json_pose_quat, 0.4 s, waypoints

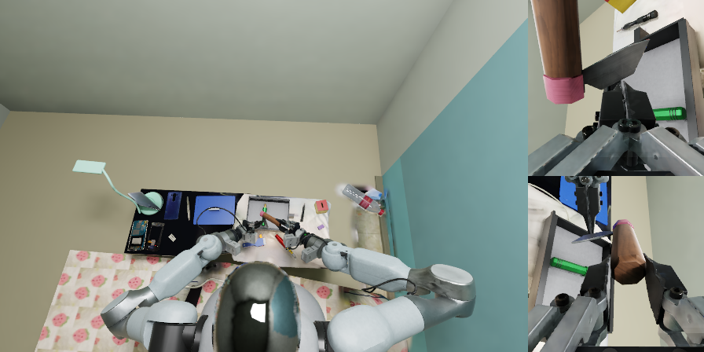R 393 -46 228, 53 71 -47, 67 -1 74, 24. L 416 20 153, 54 -68 -50, -68 0 -74, 0. Camera 73 -12 1376, 43 3 -90, 5 -100 -1
{"right": {"position": [0.393, -0.046, 0.228], "rotation": [0.017, 0.490, 0.703, 0.516], "gripper": 0.024}, "left": {"position": [0.416, 0.020, 0.153], "rotation": [0.031, -0.500, 0.707, -0.500], "gripper": 0.000}}

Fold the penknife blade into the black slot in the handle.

{"right": {"position": [0.394, -0.046, 0.229], "rotation": [0.017, 0.490, 0.702, 0.516], "gripper": 0.000}, "left": {"position": [0.413, -0.006, 0.187], "rotation": [0.028, -0.495, 0.705, -0.507]}}
